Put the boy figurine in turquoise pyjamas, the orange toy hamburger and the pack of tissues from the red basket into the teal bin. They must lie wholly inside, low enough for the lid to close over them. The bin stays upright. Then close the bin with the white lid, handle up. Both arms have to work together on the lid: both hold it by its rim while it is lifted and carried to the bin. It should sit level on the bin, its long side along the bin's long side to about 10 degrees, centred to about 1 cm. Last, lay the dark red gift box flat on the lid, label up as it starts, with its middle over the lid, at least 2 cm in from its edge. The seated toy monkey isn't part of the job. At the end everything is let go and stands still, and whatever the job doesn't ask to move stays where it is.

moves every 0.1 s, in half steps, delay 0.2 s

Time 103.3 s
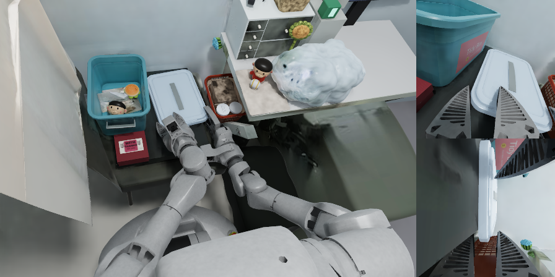C562 R530743408465518592494402516049e593669273 L494739391470555578582472550061e470667261

R492502508
R492500506
R495502503500500500490
R496502499500500500490
R496502499500500502481
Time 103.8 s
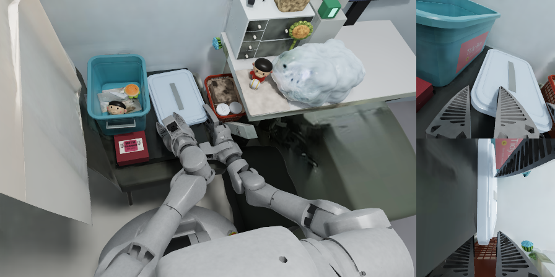C562 R529743410466518592493402516045e591669275 L494739391470555578582472550061e470667261

R496500499500500502481
R496500499500500500481
R499504498500500500481
R499504498500500500490
R499504498498500500490
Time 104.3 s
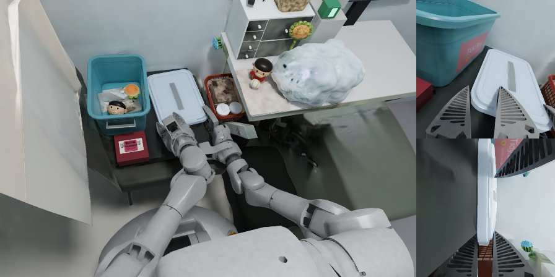C562 R529743410466517592494401516030e590669275 L494739391470555578582472550061e470667261

R500504498498500500490
R500504498
R500504498
R500504498
R500504498
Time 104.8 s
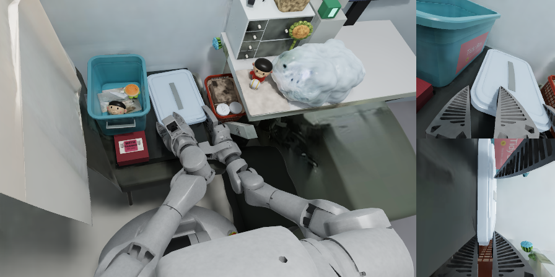C562 R528743410466517592494401516030e591669275 L494739391470555578582472550061e470667261

R500504498
R500504498
R500504498
R500504498
R500504498
R500504498
R500504498
R500504498
R500498498 L500494500500502502500
R501490496 L502488500
R503484497 L502482500501502504500
R503478497 L502478500
R502476499 L503474503501504502500
R502474499501502502490 L503472503501504502500
R502472499503502503490 L503472503501504504500
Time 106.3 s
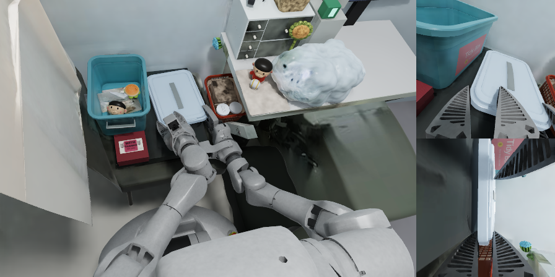C562 R529740410466518592494402517028e594669274 L495736391471555578583474549062e470667261

R502470499505502503490 L503474503
R500466502511502507490 L503472505
R500462502514502510490 L503470503501502502500
R498462501513502516490 L501472502e510504484
R498462501509502521490 L501474502e511504482
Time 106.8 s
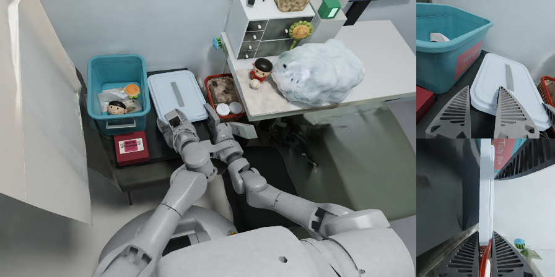C562 R529735409467513593497401513025e595668272 L495731391471555578585476548062e469668259

R500466502509504523483 L504476499502502500500
R498464500509504523484 L504476499
R494462499509504523485 L500476500503504503500
R496460499511504523490 L500474502503504503500
R497460497511504523490 L500474502503504503500
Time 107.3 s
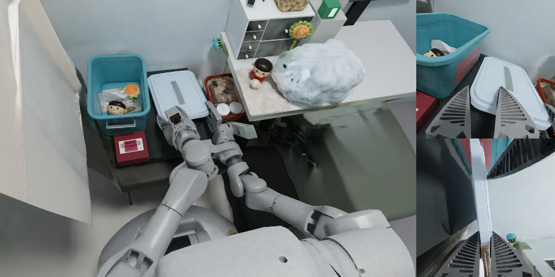C562 R530729408468503595515401508020e592670271 L495726391471554579586477546062e470669257

R497460497512506519491 L500472502503504503500e509504482
R497456495513506514490 L500472502e512504478
R499456496516506510490 L502474499504502499500
R501454496516506510490e462510488 L504472499
R497454497516506508490e459510490 L500474500504504501500
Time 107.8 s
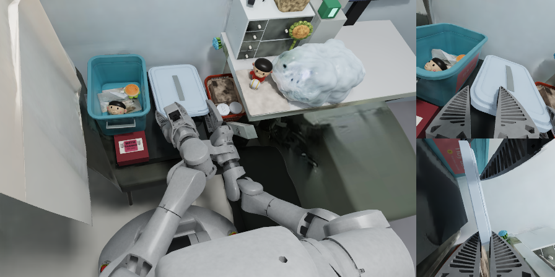C562 R530723406473492596528404500018e586671270 L495720391472552581587478544062e470669254

R496460491516504508490 L498474500
R496458491516504508490 L496472499504502501500
R494454499511502507490 L498470501e510502484
R494454499507502504490 L496472501e515502483
R500454498505504503490e497502472 L504474499502502499500
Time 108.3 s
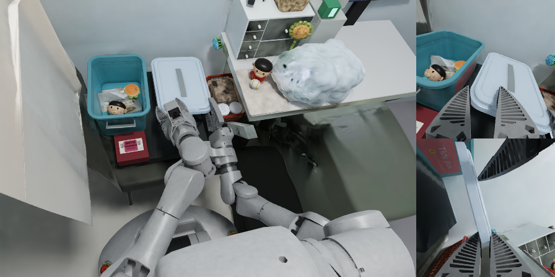C562 R530716405477482596533406491018e581673267 L494713391473549583588478542062e470670252

R502456499505504503490e493504469 L506474500
R498460493503502505490 L500474500
R497458495 L498472500
R500454498505500503490 L502470500502502500500
R502454499505500505490e501500480 L503470503
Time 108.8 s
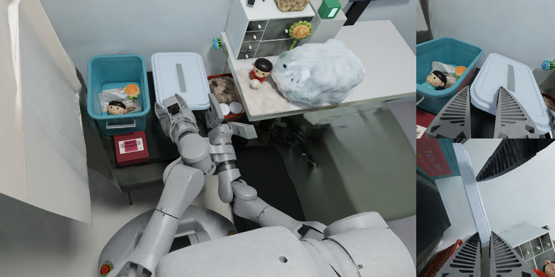C562 R530710405479482596535407490018e582673262 L494707391474549583588477541062e472670250

R502456499505502505490e498500477 L504472501e517500492
R499456496505502505490 L500472500e518498492
R500454498 L502472500
R504454499503502503490 L504472501502502500500
R504454499 L504472501
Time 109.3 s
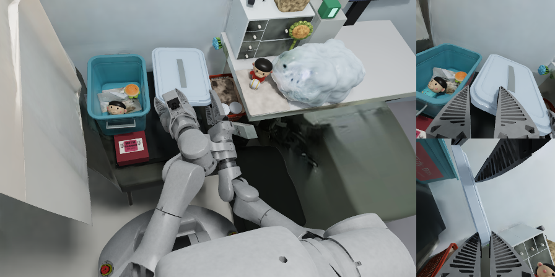C562 R530703404480482596538408490018e583673258 L494700392474548584589477540062e473670250

R504452499505502505490 L504472501
R504452501505502505490e498500483 L504470501
R504452501505502505490e496500484 L506468501
R502456499505502503490 L501472502
R502458499505502503490 L503476503502502500500e514498495
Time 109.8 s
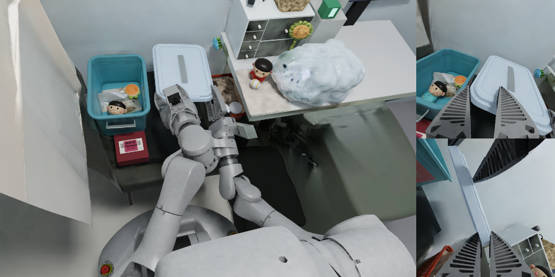C562 R530697404481482597541409491017e585672255 L494694392474548584589478540062e475670250

R504466501506500501490 L503484503e512500493
R504476501 L504494501
R504480501
R502480500
R502482500
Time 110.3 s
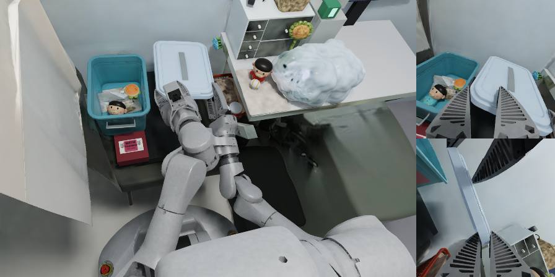C562 R530694404482482597542409491017e586672253 L494692392475547585589478539062e476669250

R501482502
R500486502
R500488502
R500492502
R500494502
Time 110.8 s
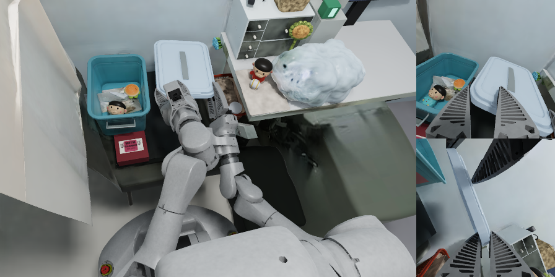C562 R530693404482481596542410490017e586672253 L494691392475547585589477539062e476669250

R500494502
hold
hold
R496496501 L497502495
R491494502502498500490 L494500492
R487494501502496500490 L490500489
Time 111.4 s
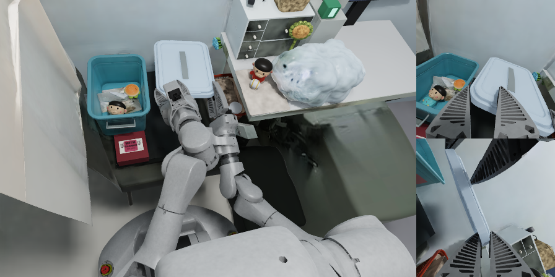C562 R530692404482480596542410489017e586672254 L494690392475546585589477539062e476669250

R485498500500494500490 L488502489499500498500
R484500498500494500490 L486504488
R482502497500494500490 L484502490
R478504497 L482502489
R476504496498496501490 L480502491498498500500
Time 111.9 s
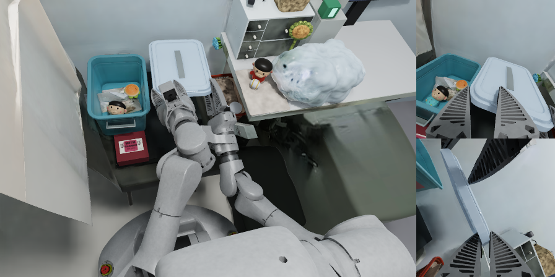C562 R527689404478478595543410489017e586672255 L491689391475546585589476539062e475670248

R475508494 L475504492
R471508491 L473504491498496500500
R469510490 L471504491e505502487
R471510493 L471504493498496500500e507500487
R471508493 L471504493
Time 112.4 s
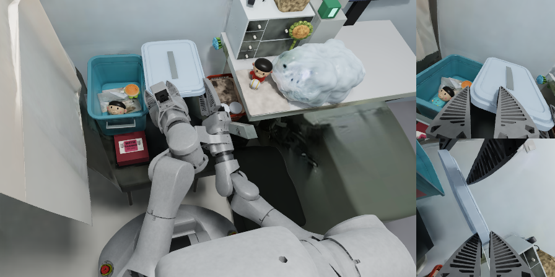C562 R521689403476477594544411490017e584672255 L485689389474547584588476541062e474671246

R471508491 L471502493500496500500
R469510490498500501490 L471502491500496502500
R469510490 L469502492498496500500
R471510491 L469502492498496500500
R471510491 L471502493
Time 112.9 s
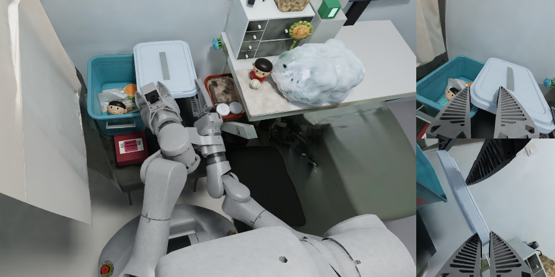C562 R514689401476477594545411490017e580673255 L478689387471548583587476544062e474671244

R473510491498500501490 L473502493498496500500
R473510491 L473502493
R471508491 L471502493498496500500
R471508491 L471502493500496500500
R471508491498500501490 L471502493500496500500
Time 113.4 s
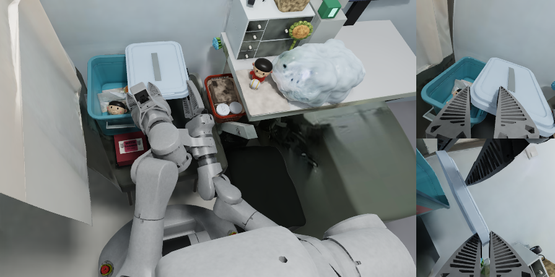C562 R507689400476477594545411490016e576673255 L472689386469549582585476547062e473671243

R471508491 L471502493498496500500
R471508491 L471502493
R471508491 L473502493498496500500
R471506491498500501490 L471500493
R471506491 L471500493500496500500
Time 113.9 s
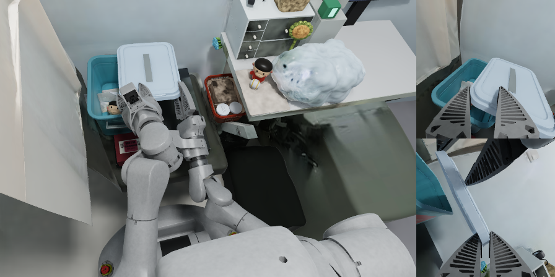C562 R501689398476478594546412491016e572673255 L465690384467550580584477549062e472672242

R469508490 L471502493500496500500
R469508490 L471502493498496500500
R471508491 L471502493498496500500e505500497
R471506491500500502490 L473500493
R469506490 L471500493500496500500
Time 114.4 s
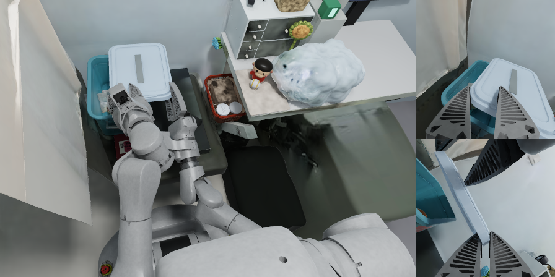C562 R494689396476478595547412491016e567673255 L458690383465550579582477552062e471672241

R469506490 L469500492498494500500
R469506490 L471502493
R473506491498500501490e473496491 L475500494
R481504493e478496490 L482498497
R484510492 L484502496500498502500
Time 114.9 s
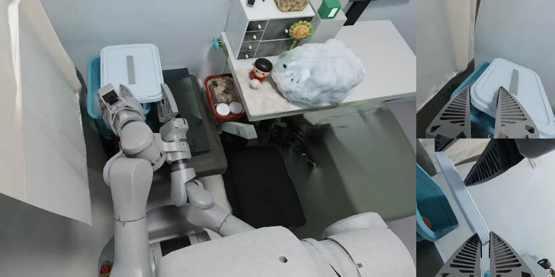C562 R487689395476477594548413491016e562673255 L451689381462551577580477555062e471672241

R484512492 L484504496
R482510491 L483502496
R487508495 L486500497
R487508495 L488500497
R485510492 L486502497
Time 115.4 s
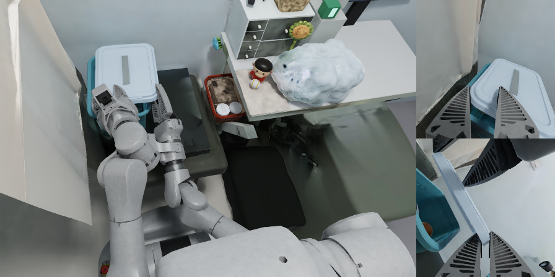C562 R484689394477478595549413492016e558672255 L448690381461551577580477555062e470672240

R485510492 L484500496
R485508492 L486500497498498500500
R487508495 L488500497
R489506495498500501490 L490498498
R489506495 L490498498
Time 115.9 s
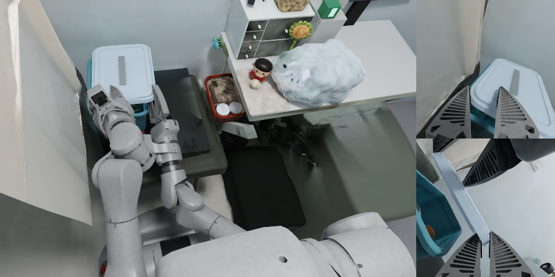C562 R482689393476478595549413492016e557672255 L446690380461552576580478556062e470672240

R491508496 L490500498
R491508496 L492500498
R491508494 L492500498
R491508494e486496490 L492500498
R493508496e486496490 L492500498
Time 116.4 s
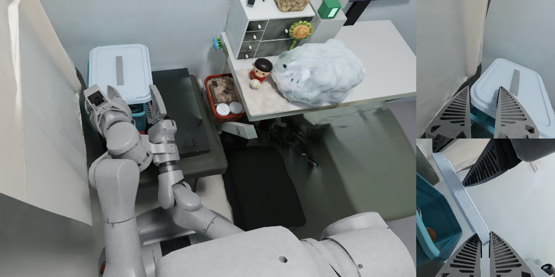C562 R480689393477478595550413492016e555672255 L444690380461552576580478556062e469672240

R493510494 L494502499
R495512495 L496502499
R495512495 L496502499
R495512495 L496502499
R495510495 L496500499
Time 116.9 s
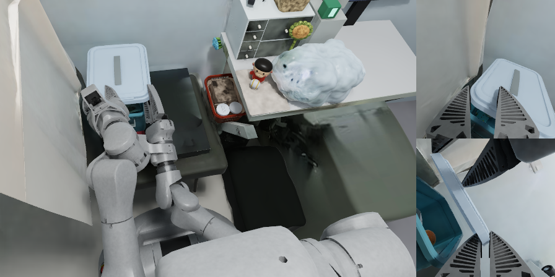C562 R478689393476478595550414492016e553671254 L442690379461552576579478556062e469672240

R495508495 L494500499
R493508496 L494498499
R493508496 L492498498
R491508494 L492500498
R493508494 L494500499
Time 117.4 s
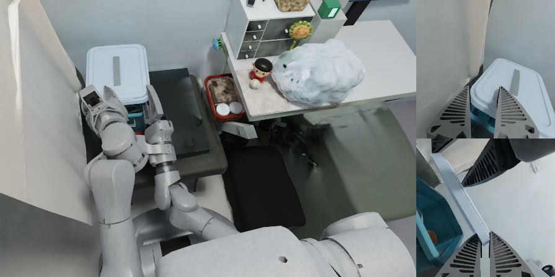C562 R478689392477478595550414492016e552671254 L442690379461552576580478556062e468673239

R495508495 L496500499
R497510495
R497510495
R497508495
R497508497
R497508497
R499508498
R499506498
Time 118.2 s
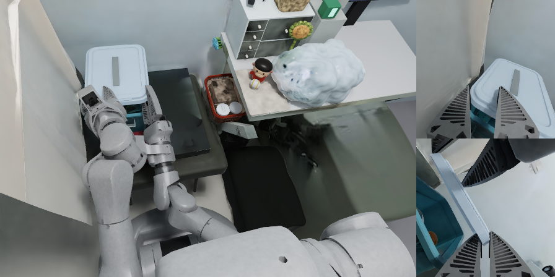C562 R477689392477478595550414492016e552671254 L441690379461552576580478556062e468673239

R500504500
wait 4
R500508500498498501490 L501502502500502502500
R500512500497498503490 L501504502499504504500
R502508500 L502504500
R503506503499502504490 L504506501497502503500
R505504503497502503490 L504508501497504505500
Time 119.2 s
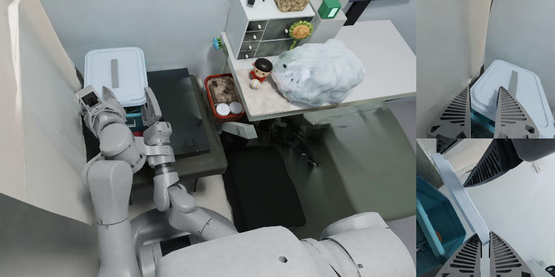C562 R476692391476480595550414494016e552671254 L441690379461551577581479555062e467673239

R505504505 L500508502497504505500
R507502506499502504490 L500510502497502505500
R509504504 L500508500497502505500
R507500506499502504490 L498506500497502505500
R506498508 L496506501
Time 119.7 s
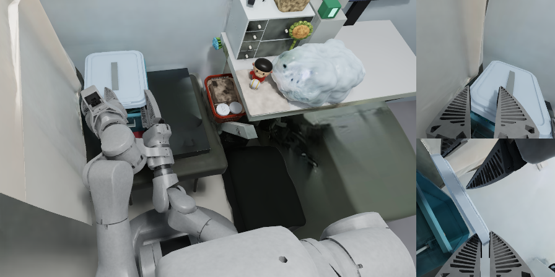C562 R476694391476481595551414496016e551671254 L442692379461551577583482554062e465673239

R508498508 L496504501
R508498508499502504490 L496506499499502504500
R509498506 L496506499
R507498506 L496506499497500505500
R507500506499502504490 L496506499497500505500
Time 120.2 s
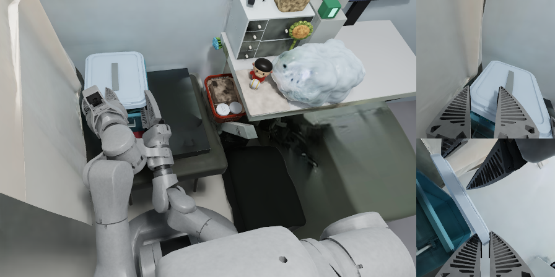C562 R476695391477482596552415497016e550670254 L442692380462551577584484552062e464673239

R506500508 L496506499
R507500506 L496508499
R509502506497502503490 L496508499497502503500
R508502508 L496508499
R509504506 L496510499
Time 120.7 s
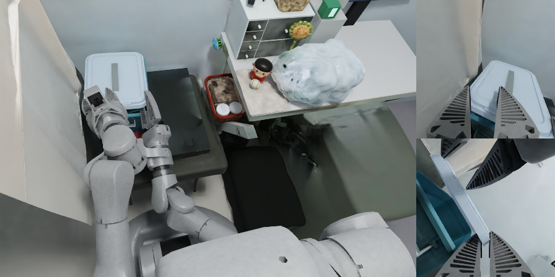C562 R476696391477482596553416497016e550670254 L442692380461551577584486552062e463673239

R509506506497502503490 L499510498497500503500
R509504506e491496496 L499510498
R507502504 L497508497
L492506498
L494506499
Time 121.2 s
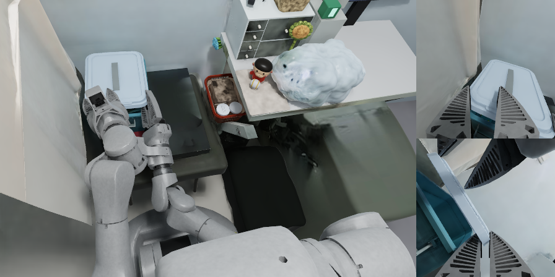C562 R477696392478484596555416498016e549670254 L442693380462551577585487551062e463673239

L494506499
R504500501 L494504499
R504500501 L496504499
L496504499
L496502499
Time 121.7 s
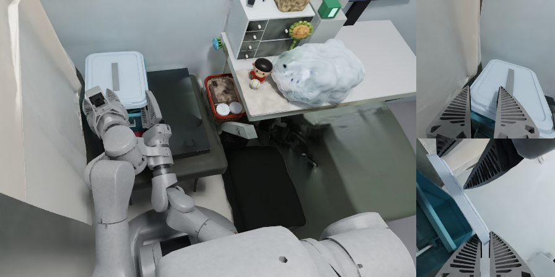C562 R477697392478484596555416498016e549670254 L442693380461551577585488551062e463673240

hold
hold
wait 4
L495498497
R501500502 L491496496
L495486497
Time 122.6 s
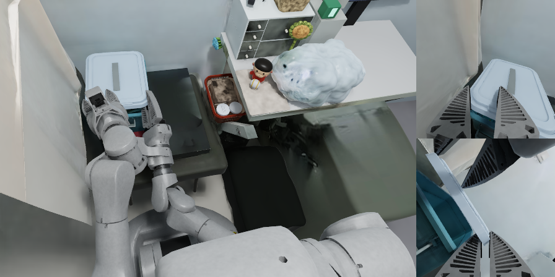C562 R477696392478484596555416498016e549670254 L441694379461551576585488552062e463673240

R501500504 L502476499
R503498503500500500514 L507470498
R505494503500500500509 L509470498
R504498501497500487514 L512474493501500496500
R502504500493500471507 L515476489501500494500
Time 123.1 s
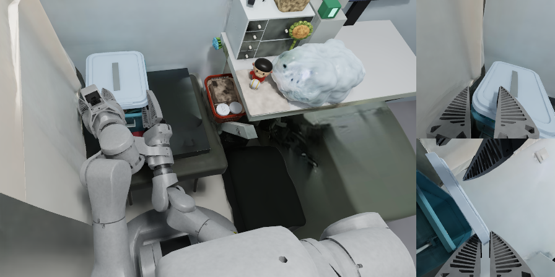C562 R478696393478483596555417498024e550670253 L440690378460551576585489552062e464673240

R499506498490498465511 L518478486504500493500
R499506496490500465507 L519482482502500492500
R499506496492500467507 L519486480501500494500
R499506498492500467500 L519484480501500494500
R498506500492500465500 L518486480501500494500
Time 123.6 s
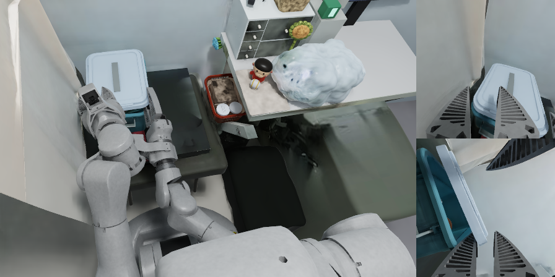C562 R477697393475497597530405505038e554671250 L442684374461552576584486553062e467673239

R498506501490500466500 L519484480502500492500
R500506502490500466500 L519484480502500492500e532496489
R501506502490500466500 L519484482502498492500
R506504500495502480500 L517486482501498494500
R512500495500502494500 L514484479501498494500
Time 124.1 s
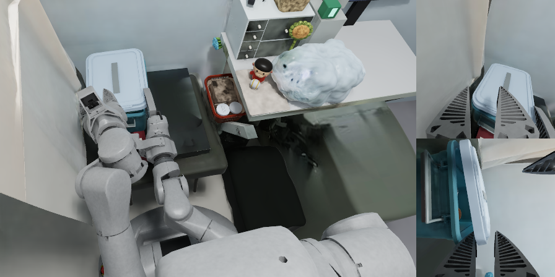C562 R476699393476512596500401513039e557672251 L445680370462553576582481554062e472672237

R511502488 L512484478
R511504482 L514484479501498494500
R511504480 L514486479501498494500
R513504481 L514484479501500494500
R514504479 L513484481501500494500
